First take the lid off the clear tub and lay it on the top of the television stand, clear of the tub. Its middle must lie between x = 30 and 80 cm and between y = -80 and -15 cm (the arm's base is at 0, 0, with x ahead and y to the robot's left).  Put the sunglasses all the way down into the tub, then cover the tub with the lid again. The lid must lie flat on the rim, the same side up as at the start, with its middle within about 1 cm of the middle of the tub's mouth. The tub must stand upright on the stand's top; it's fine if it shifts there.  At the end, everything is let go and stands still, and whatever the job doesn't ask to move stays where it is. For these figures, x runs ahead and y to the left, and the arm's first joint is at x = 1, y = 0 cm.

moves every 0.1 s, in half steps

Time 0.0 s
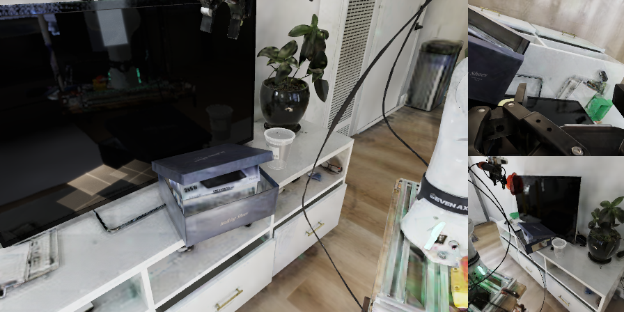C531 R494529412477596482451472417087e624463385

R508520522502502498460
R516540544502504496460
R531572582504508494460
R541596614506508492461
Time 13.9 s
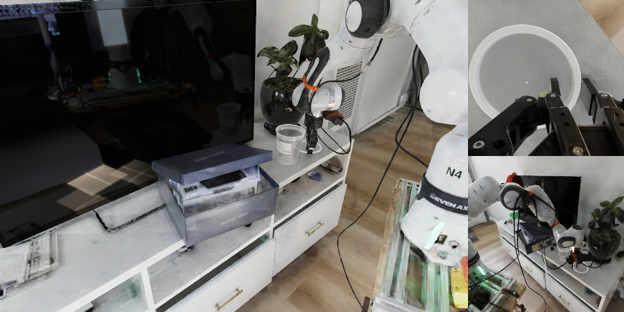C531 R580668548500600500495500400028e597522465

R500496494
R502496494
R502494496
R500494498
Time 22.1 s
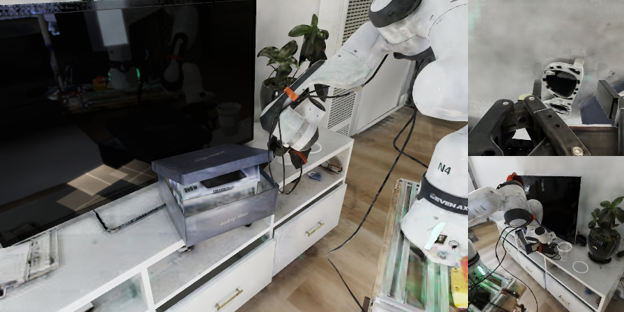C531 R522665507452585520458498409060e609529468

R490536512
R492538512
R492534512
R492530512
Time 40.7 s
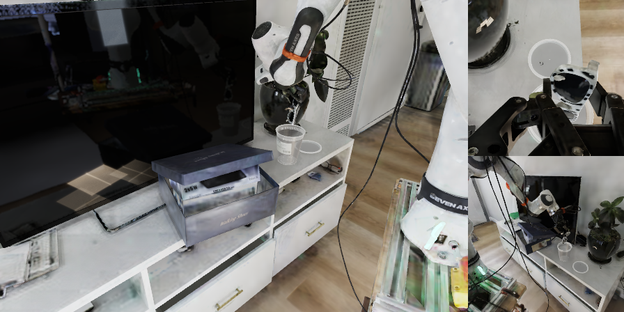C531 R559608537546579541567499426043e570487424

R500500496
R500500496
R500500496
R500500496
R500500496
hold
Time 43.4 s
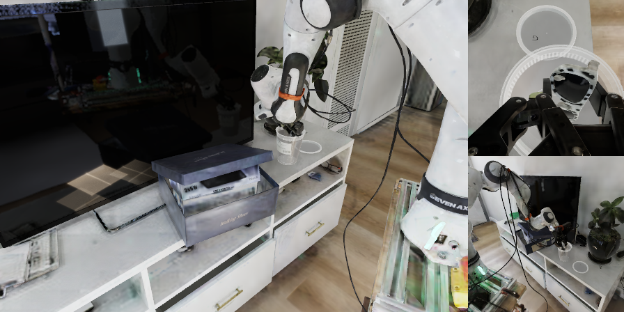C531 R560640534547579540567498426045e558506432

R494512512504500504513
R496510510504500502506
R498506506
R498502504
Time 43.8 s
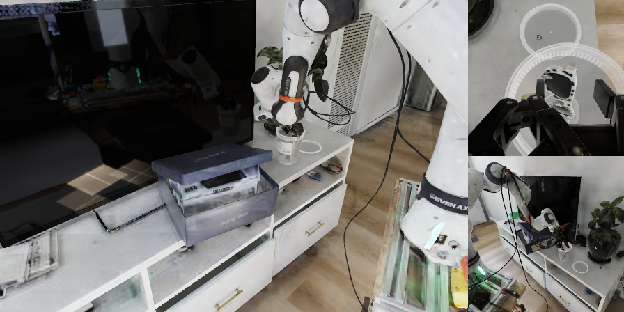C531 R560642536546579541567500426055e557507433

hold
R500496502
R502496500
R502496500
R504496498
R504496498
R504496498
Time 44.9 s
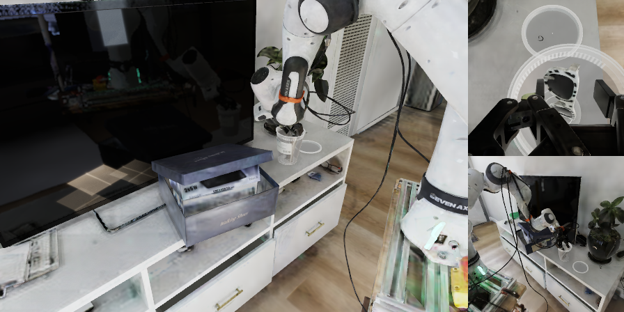C531 R559642536546579541567500426055e557507433

R502498496
R500498496
R500498496
R500498496
R500498496
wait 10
R496478498
R494456494
R490432490
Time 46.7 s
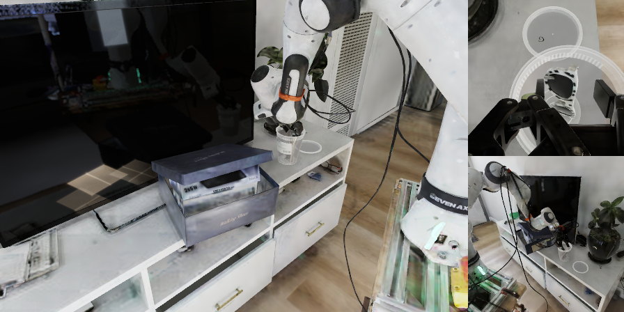C531 R559639536545579542567501426055e558505432

R490414486
R530416500490504508480
R568426515480510518480
R614450537470514530483
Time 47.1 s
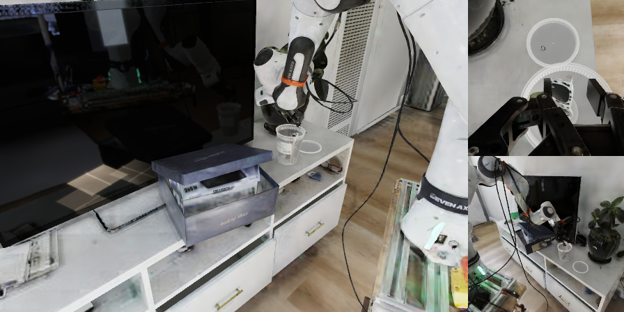C531 R562628537542582539565503424038e565497431

R640472553464520540494
R630520555462520548500
R608560551462520552500
R568612543464518554500
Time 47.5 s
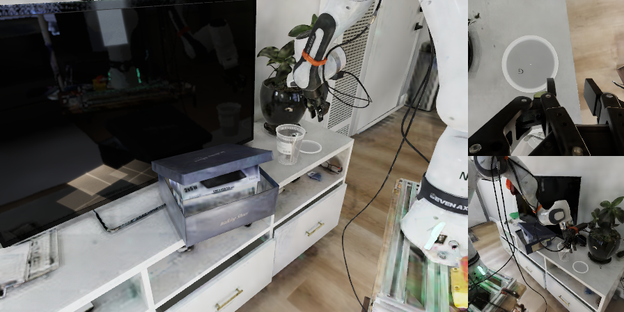C531 R584629544527594519555501416035e585493444

R540650540466518554500
R508668532468514548500
R490674526470514542500
R476646522478508530500
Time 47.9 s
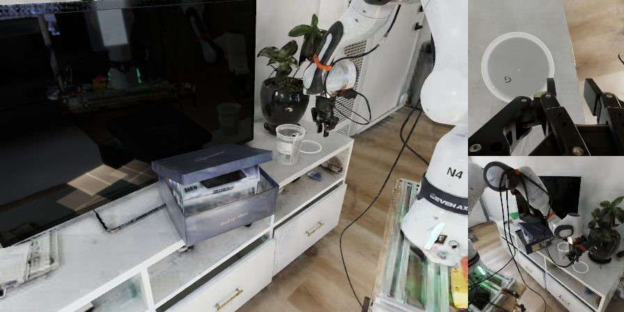C531 R591648546507600504547500412035e598504457

R470616522486504520500
R470574520492502514500
R472542518494500510500
R478522516496500510500
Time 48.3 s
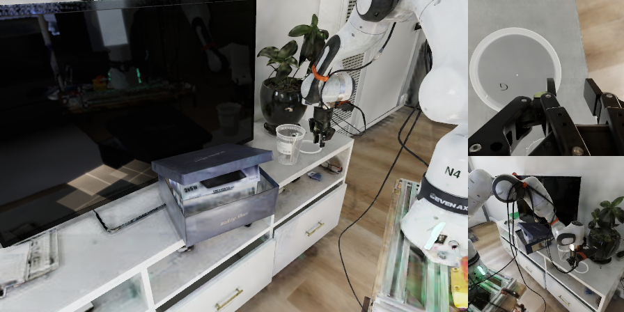C531 R589659547504600501546499411035e600513462

R484514514496500508500
R488514510496500508500
R490516508496500508500
R492516506496500506500
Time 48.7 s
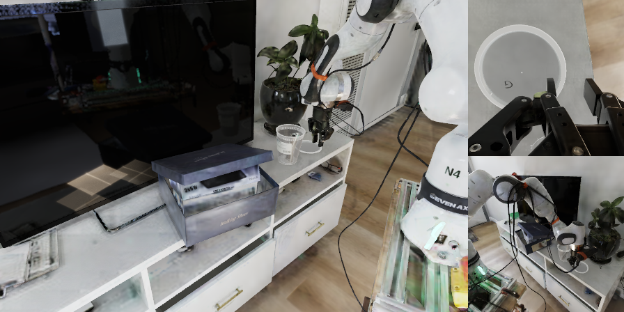C531 R588659547501600501545500411035e600514463

R496514506
R498510504
R498504504
hold
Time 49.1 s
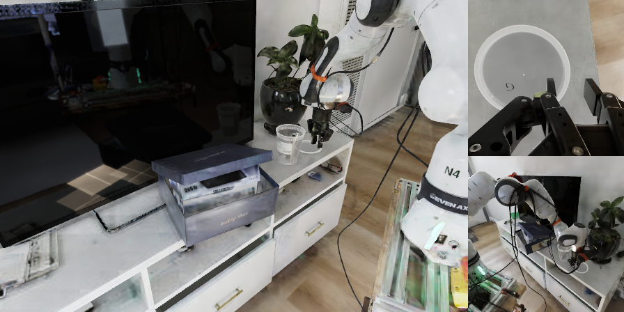C531 R587661548500600499545500411035e601516464

hold
R500496498
R500496496
R502496496
R502498496
R502498496
R502498496
R502498496
R502496496
R502498496
R502498496
R502498496
R502496496
R500496498
R500496498
R500496498
hold
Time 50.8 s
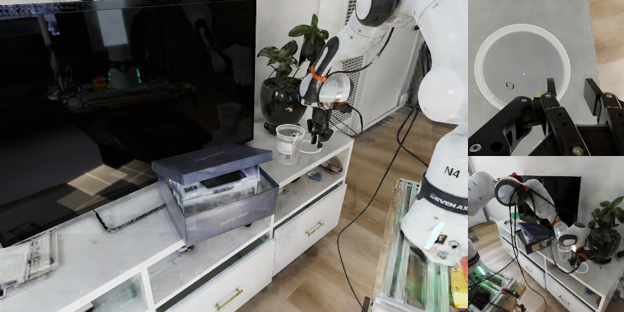C531 R587661548500600499545499411035e601516464

hold
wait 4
R500506502
R502512502
R502516502
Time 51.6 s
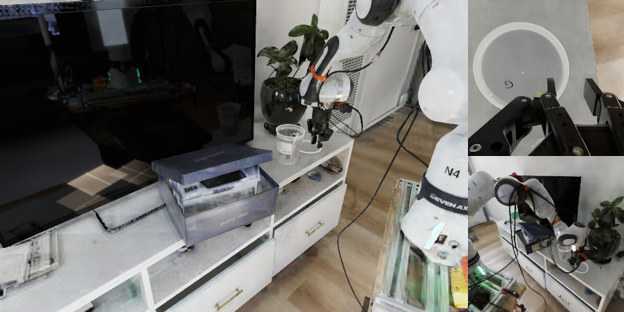C531 R587660548500600499546499411035e601515463

R502522504
R502526506
R502530508
R502534508
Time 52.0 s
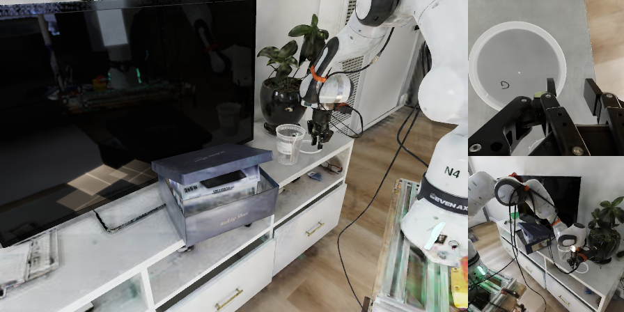C531 R587662547500600498546498411035e601516464

R502536512
R500536514
R500536518
R500536520
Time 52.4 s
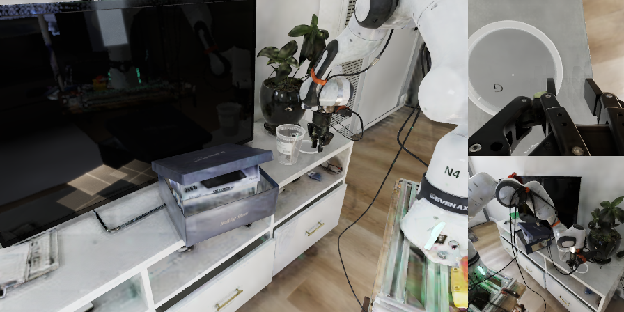C531 R588664545500600497546498411035e601517464

R498536522
R498536524
R498534524
R498534524
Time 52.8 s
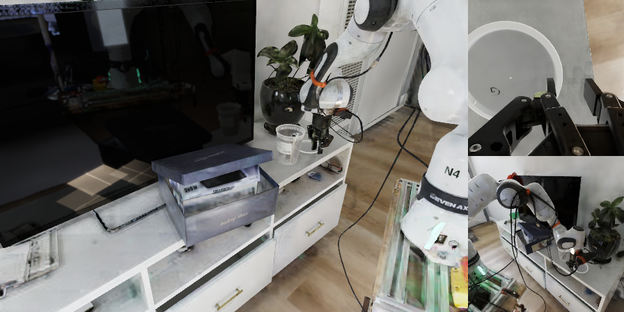C531 R588666545500600497546497411035e601519465

R498534524
R498530524
R498526524
R498524524
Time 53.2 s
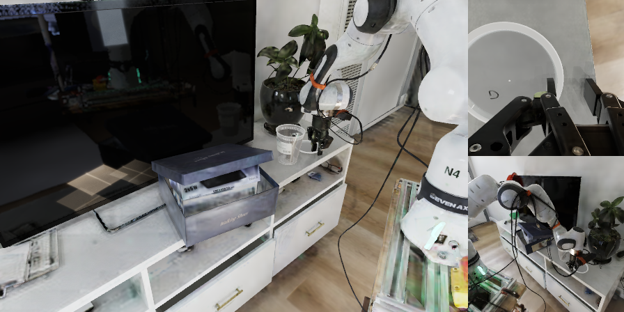C531 R588668545500600498546498411035e601520465

R498522524
R498520520
R498514514
R500500500
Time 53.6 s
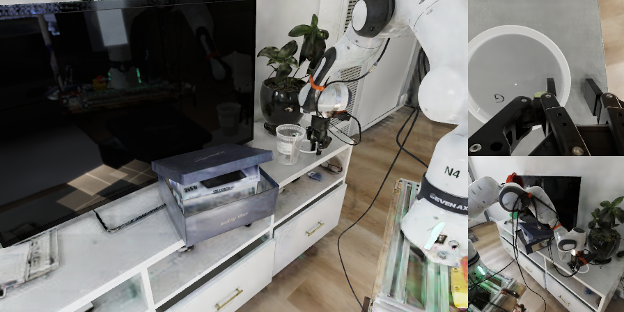C531 R587669548500600500546500411035e601522466

R500500500
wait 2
R500500496
R502500496
R500500496500500500465
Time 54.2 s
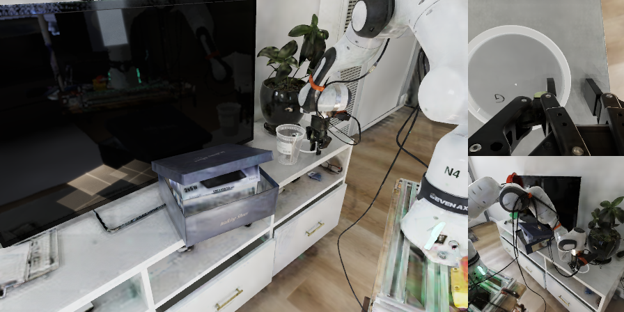C531 R587669549500600500546500411034e601523466

R500500496500500500465
R502500494498500500468
R502502490498500500478
R502502490498500500488
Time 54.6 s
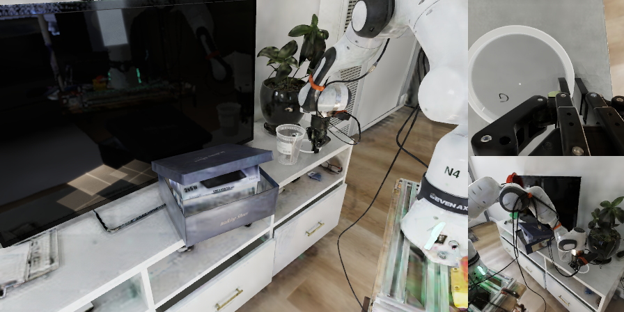C531 R587669549500600501546501411011e601522466

R502502490498500500488
R502502490498500500489
R502502490
R502502490
R502502490
R502502490
R502502490
R502502490
R502502490
R502502490
R502502490
R502502490
R502502490
R502502490
R502472488
R502440488498502500490
R500386484498512500490
R500332482498520500490
R498288478498528500490
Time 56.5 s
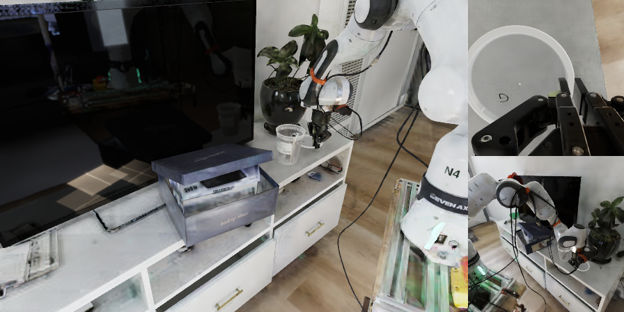C531 R587660549500600501541501409011e601515463

R498266470496532500490
R490272456496534500490
R484288446498536500490
R455344424498536500490
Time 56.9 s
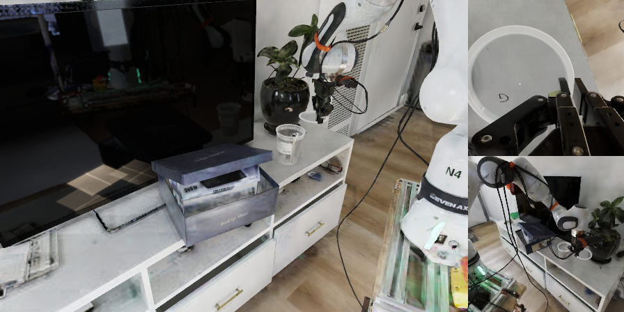C531 R586631548501600500526500403011e600497453

R429394407498536500490
R395456387498536502490
R373496375498536502490
R373514383500534502490
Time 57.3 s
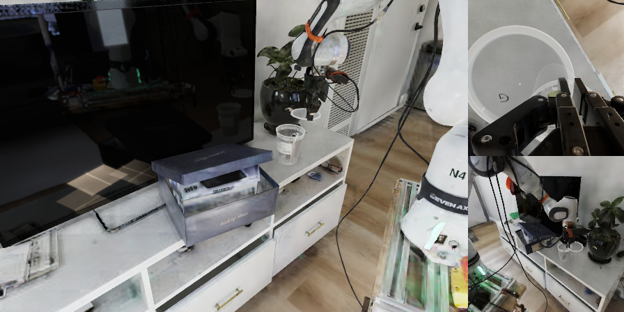C531 R570626533501600498510498401011e595488444

R381518395502532500490
R411506423504526502490
R436496444506522502490
R468484472506514502490
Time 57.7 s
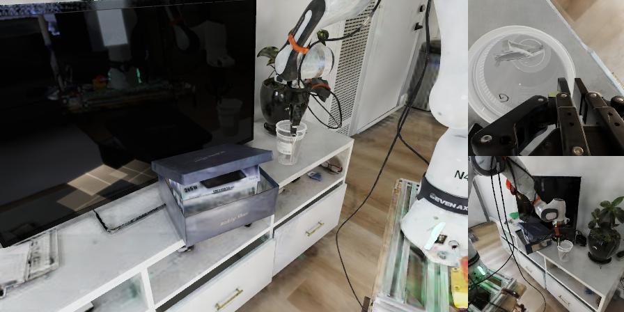C531 R555632520501600497499497400011e588488441

R490476490506510502490
R502470502504506502490
R504468504504506504490
R500468504504504504490
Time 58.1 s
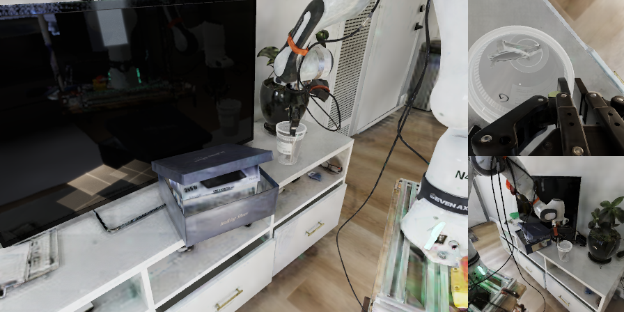C531 R555632520501600498496498400011e587487440

R496470500504504504490
R496472500
R498480496
R500490496
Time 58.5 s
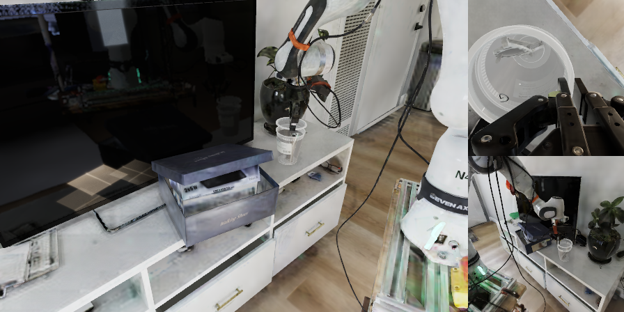C531 R554628520500600499495499400011e588485438

hold
R500506500
R500508502
R498506504
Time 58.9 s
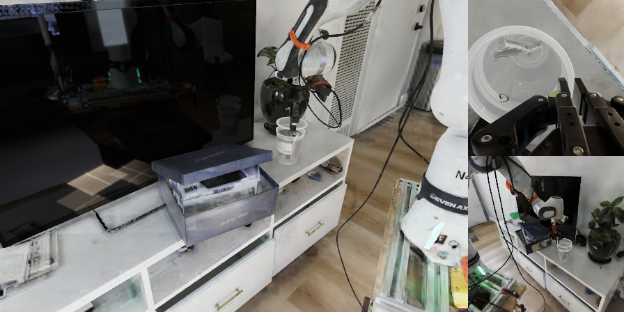C531 R555628519500600499495499400011e588485437

R498506506
R498504506
R498504506
R498504506
R498504506
R498504506
R498504506
R498504504
R498502504
hold
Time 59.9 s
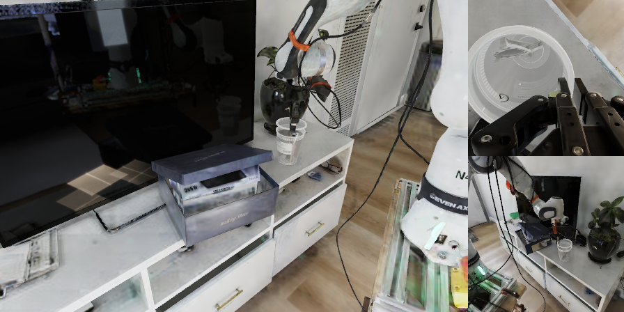C531 R554628520500600499495499400011e588485438

hold
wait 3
R500510498
R500518496
R498524496
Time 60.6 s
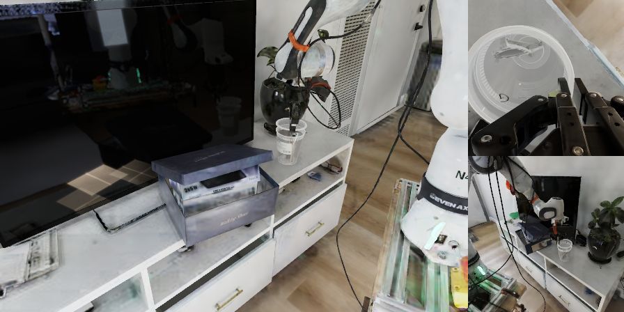C531 R554629520500600499495499400011e587486438

R498526498
R498524498
R496522500
R496520500
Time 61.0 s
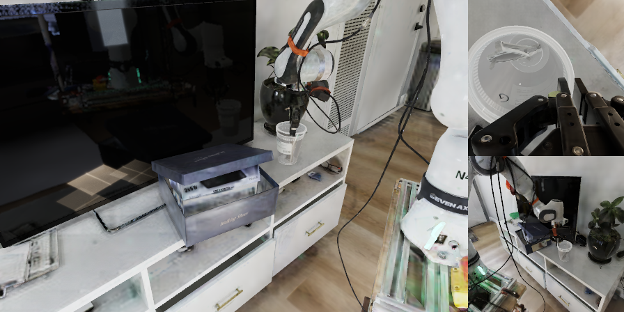C531 R555633519500600499494499400011e586488440

R496520498
R496514498
R496510500
R494504500
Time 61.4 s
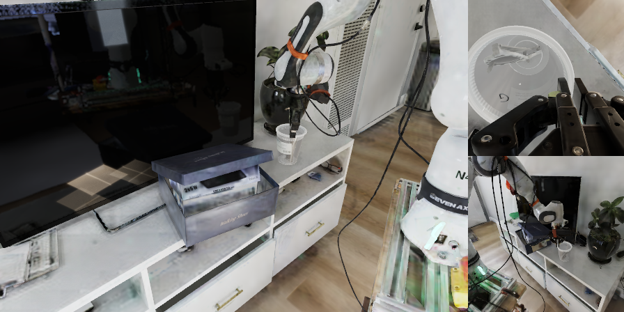C531 R555635519501600499494499400011e586489441

R494500500
R494500500
R496500500
R496500498
R496500498
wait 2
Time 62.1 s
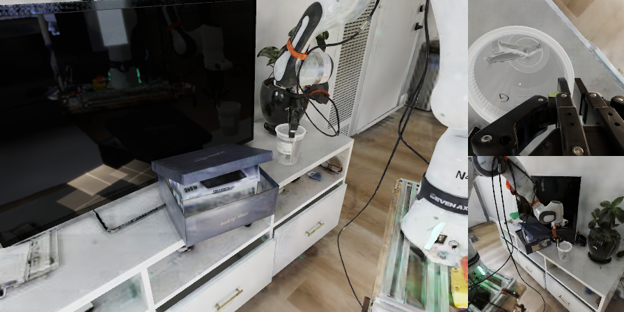C531 R554635519500600499494499400011e586489441

hold
hold
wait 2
R502500500500498500517
R502500500500498500517
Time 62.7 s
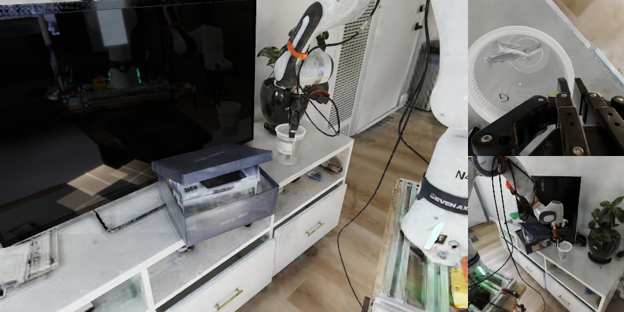C531 R554635519500600499495499400015e586489441

R500500500500498500517
R500500498500500500508
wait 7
R502482500
R502464500
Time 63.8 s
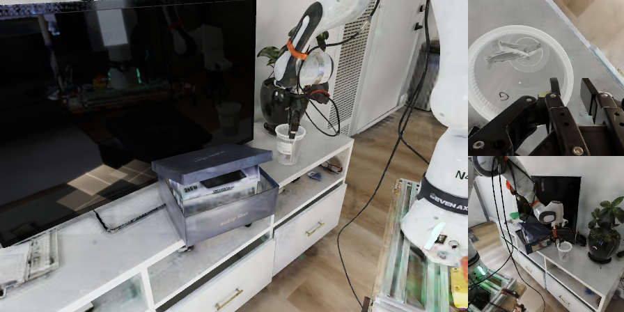C531 R554635519500600499495499400028e586488440

R510434490500500500540
R520406478500500500540
R534390462498500498540
R544386450496500496540
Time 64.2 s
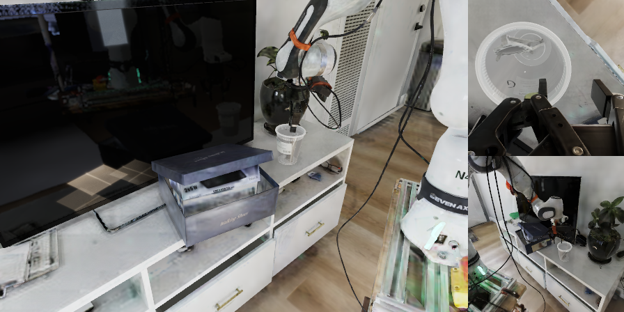C531 R555626519498600501494501400055e589484436

R544400450496500496537
R542418452496498494527
R532446462496498494518
R526468470496498494508
